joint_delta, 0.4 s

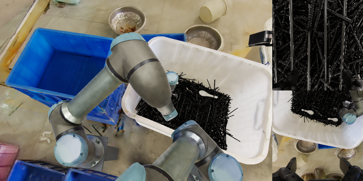R joints 45 -127 110 -94 -70 -41, 376 -333 1033, 48 2 -88, -2 100 1, 87. L joints 34 -33 109 -167 -90 -40, 419 -94 360, 0 1 -100, 26 97 1, 88. Camera 17 -13 1463, 36 11 -93, 13 -99 -7

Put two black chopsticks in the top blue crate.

L501513496490500501500
